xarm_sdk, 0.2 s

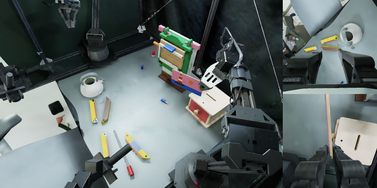R 174 -235 237, -4 21 -98, 98 21 1, 4. L -151 293 366, -33 -35 -88, 58 66 -48, 30. Camera -311 -529 794, 35 55 -76, 84 -55 -1
right.set_servo_cartesian([173.9, -235.2, 236.5, 179.4, -12.3, 102.5])
right.set_gripper_position(56)
left.set_servo_cartesian([-150.9, 293.4, 366.3, -151.2, -1.1, 138.1])
left.set_gripper_position(408)

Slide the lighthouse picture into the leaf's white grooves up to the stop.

right.set_servo_cartesian([203.9, -228.1, 241.3, 178.7, -15.2, 100.0])
right.set_gripper_position(0)
left.set_servo_cartesian([-150.9, 293.3, 366.2, -151.2, -1.0, 138.0])
left.set_gripper_position(419)
